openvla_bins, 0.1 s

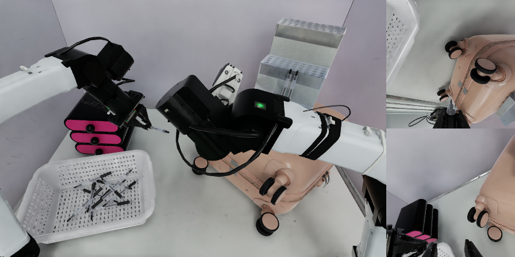R 15 -47 519, -9 -37 92, 84 47 27, 26. L -133 -9 645, 49 53 69, 53 -81 24, 8. Camera 685, 2 -76 -65

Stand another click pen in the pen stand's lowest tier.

123 130 127 129 127 129 73 136 123 127 111 127 118 0
